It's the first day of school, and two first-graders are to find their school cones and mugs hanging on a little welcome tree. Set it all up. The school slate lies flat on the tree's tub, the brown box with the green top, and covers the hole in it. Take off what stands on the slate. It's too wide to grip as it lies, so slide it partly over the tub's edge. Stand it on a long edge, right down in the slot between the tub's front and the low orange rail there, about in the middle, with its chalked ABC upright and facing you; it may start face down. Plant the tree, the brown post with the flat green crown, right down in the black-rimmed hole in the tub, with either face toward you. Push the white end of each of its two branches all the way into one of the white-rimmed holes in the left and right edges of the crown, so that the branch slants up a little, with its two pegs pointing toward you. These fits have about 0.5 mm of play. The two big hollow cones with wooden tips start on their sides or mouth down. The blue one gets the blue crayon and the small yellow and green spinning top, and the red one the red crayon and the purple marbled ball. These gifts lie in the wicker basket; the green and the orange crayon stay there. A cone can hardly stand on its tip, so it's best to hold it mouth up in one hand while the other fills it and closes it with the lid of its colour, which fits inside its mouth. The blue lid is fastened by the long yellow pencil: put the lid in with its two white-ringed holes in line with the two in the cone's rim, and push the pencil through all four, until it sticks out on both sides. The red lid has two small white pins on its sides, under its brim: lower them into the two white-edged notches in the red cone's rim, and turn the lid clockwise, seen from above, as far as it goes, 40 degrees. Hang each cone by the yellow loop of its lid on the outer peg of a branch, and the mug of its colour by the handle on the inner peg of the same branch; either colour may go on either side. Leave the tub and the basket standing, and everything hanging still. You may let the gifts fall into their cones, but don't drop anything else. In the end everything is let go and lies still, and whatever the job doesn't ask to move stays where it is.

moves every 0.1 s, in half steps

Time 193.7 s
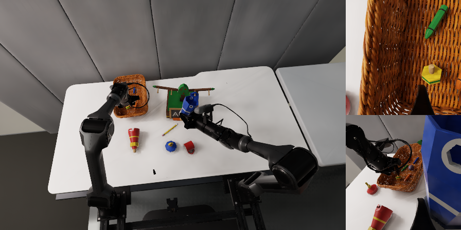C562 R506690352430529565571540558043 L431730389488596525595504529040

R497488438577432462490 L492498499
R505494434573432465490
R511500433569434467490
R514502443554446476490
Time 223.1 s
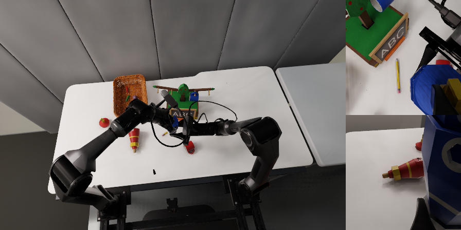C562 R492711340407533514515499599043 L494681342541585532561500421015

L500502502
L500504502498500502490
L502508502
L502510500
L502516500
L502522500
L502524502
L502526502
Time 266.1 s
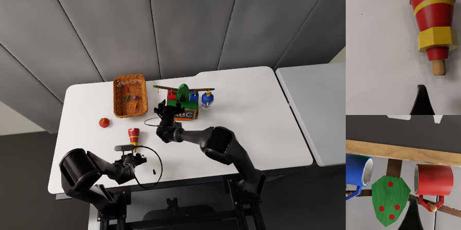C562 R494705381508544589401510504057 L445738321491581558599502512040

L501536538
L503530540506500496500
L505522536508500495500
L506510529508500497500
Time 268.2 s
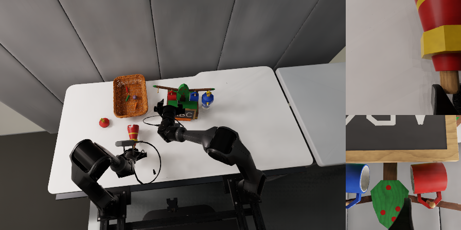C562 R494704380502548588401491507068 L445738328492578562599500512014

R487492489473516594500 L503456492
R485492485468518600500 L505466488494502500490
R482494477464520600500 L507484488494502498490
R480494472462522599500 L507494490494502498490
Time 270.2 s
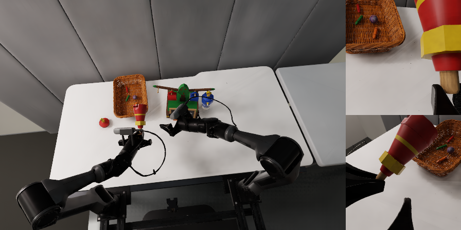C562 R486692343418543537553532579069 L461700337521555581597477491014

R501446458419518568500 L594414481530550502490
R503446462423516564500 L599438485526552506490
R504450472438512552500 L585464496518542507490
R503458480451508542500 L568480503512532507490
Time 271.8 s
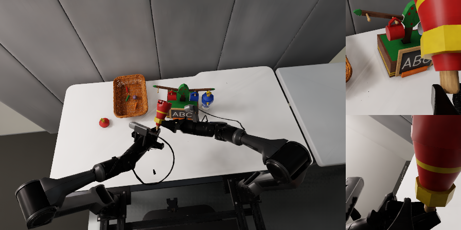C562 R486681337408525531538582544069 L480690335545544577589484457014

hold
R490498505
R479496510502502500500
R467498518504502498500
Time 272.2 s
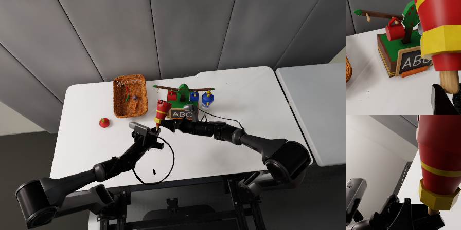C562 R485680337408524531536582545069 L480690335545544577589484457014

R458504523504504496500
R464512521502504496500
R471516518
R481514513
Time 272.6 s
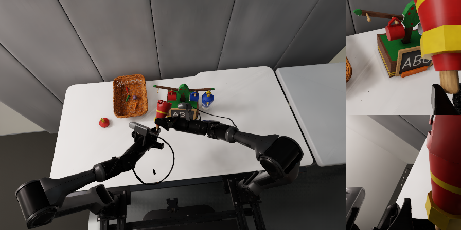C562 R479680339408523532537581546069 L480690335545544577589484457014

R487512509
R493510508
R495510508
R497508508498502496461
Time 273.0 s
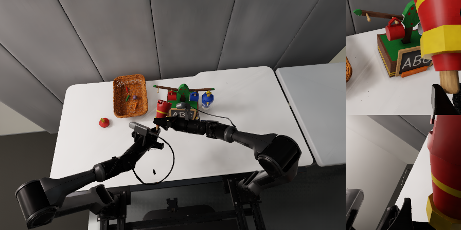C562 R479681340408523533537581546061 L480690335545544577589484457014

R498508506498502496461
R498508504498502496476
R496502500500500498488
R496502500500500498488
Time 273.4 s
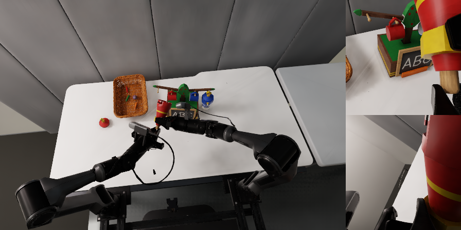C562 R479681340409525534539580545043 L480690335545544578589484457014

R498502500500500498488
hold
hold
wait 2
L500500500500500500527
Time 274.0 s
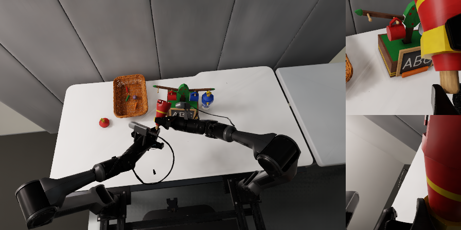C562 R478682341409525534539580545043 L480690336545544578589484458017

L500500500500500500527
L500500500500500500520
R500496500
R500494500
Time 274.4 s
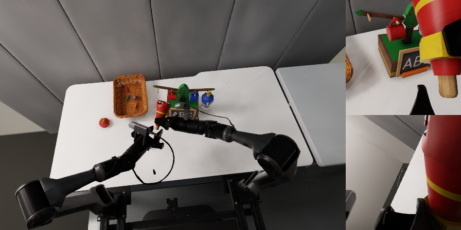C562 R478682340410526534540580545043 L480690336545544578589484458040

R500494500
R500494500
R500494500
R500494500 L500500498
R500496498 L493494489
R500496498 L488488479
L476488466498498502500
L467496457496496504500
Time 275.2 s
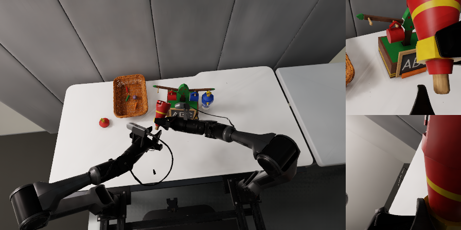C562 R478682340409526533539580545043 L478687333545543578589484457040

L452530470491490511505
L441560486487486517505
L433596507478478520500
L424616524472474522500
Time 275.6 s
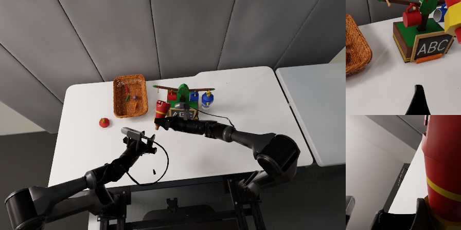C562 R478682340409526533539580545043 L469696332534552579594489467044

L430620545463470513500
L442616554458472503500
L462588577455476487500
L476560601458476477500
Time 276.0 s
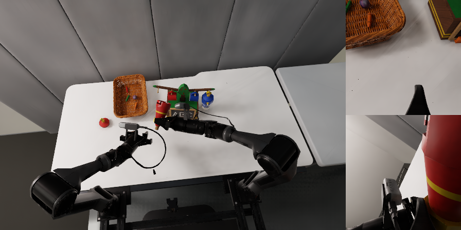C562 R478682340409526533539580545043 L459713344520570569598486486044

R498508502508494499490 L479526623462480473500
R494514502518488495490 L476506633466482473500
R486534503539476489490 L470492632471486482500
R479554506555466484490 L458490629473486490500
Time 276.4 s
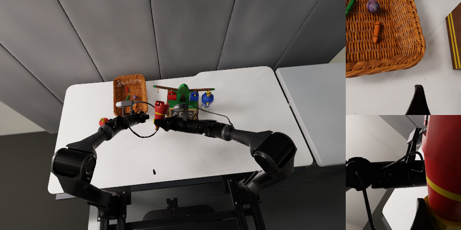C562 R477685340407524529537572559043 L455714368523577559596472500044

R473572512570456481490 L449496621474486500500
R469584514578450482490 L443504616474484504500
R467598514584448482490 L442522610473480510500
R469608512585446484490 L440538606475480514500
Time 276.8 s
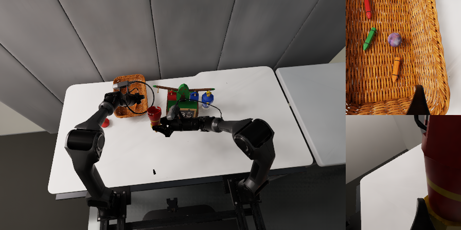C562 R473701342404525512521536591043 L446714390516584551596475511044

R471614512581448488490 L447562590475480518500
R473614510575450490490 L456576579476480520500
R481594507559460492490 L468574556481482517500
R486574505547470493490 L477564536485486513500
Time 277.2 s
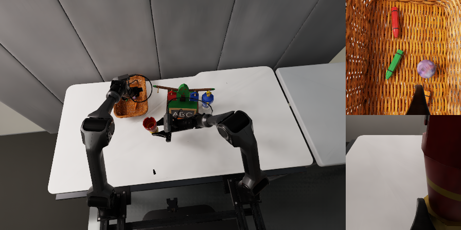C562 R470717343404529497497499600043 L439725403503590543597486522044

R492542503526482498490 L491538515491492507500
R496520504512492499490 L500516504496496504500
R498508502 L506502498
R500504502 L508496497
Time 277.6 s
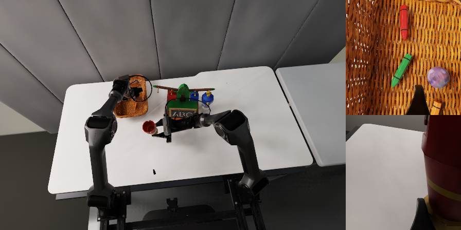C562 R469722343405530493489487599043 L437730405499592540596490525044

R500504502 L508498497
R500504502 L506498496
R500504502 L504498496
R500504502 L504498498
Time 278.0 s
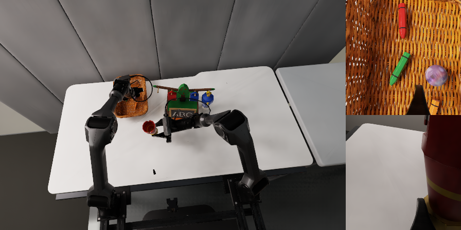C562 R469723343405530493489487599043 L438730405499592539596490525044

hold
hold
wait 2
L500510506
L499524510
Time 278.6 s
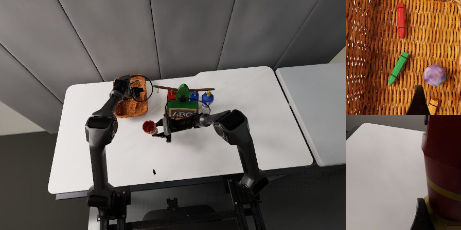C562 R469723344405530493489487599043 L438730405499592539596490526044

L499540516
L499554520
L499550520
L499540520
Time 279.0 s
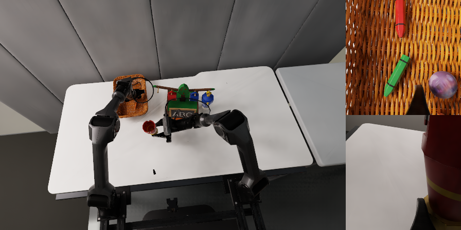C562 R469723344405530493489487599043 L439738407499593538596491525044

L497524516
L495512512
L495506510
L495504508
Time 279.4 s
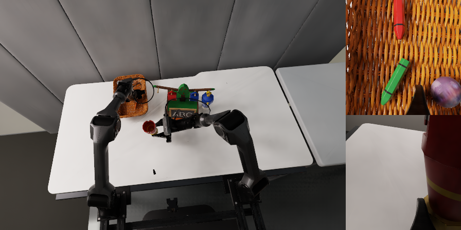C562 R469723344405530493489488599043 L439740408499592538596491525044

L495504508502500500469
L496504506502500500469
L496504506500500500483
L496504504500500500490
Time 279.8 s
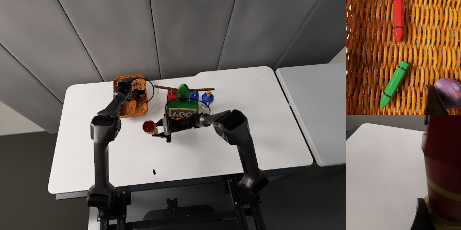C562 R469723344405530493489488599043 L439740409499592539596490525025

L496504502500500500490
L494504500500500500490
L496502500
hold
hold
hold
L500504498
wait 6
L500488498
L500476498
L500454496
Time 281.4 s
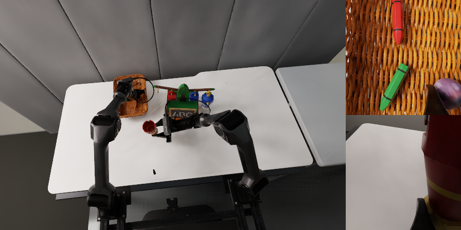C562 R469723344405530493489488599043 L439740409499592539596491525025

L500434494500498498490
L509410483500492494490
L520396469501486490490
L533392440499476484490
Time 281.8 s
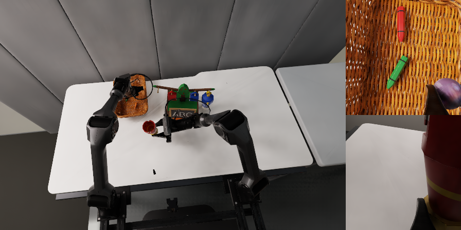C562 R469723344405530493489488599043 L438728405499592539595489529025

L546394415496470480490
L562398396494464475490
L566400389494460473490
L567406383492456471490
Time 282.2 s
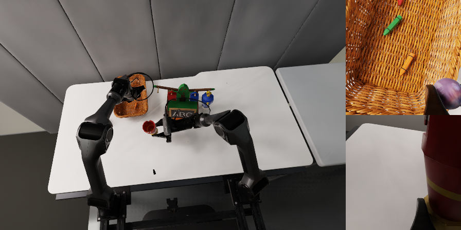C562 R469723344405530493489488599043 L446712389502593536585480548025

L567410379492454469490
L570418375490450467490
L570424373489446465490
L568436369487440465490
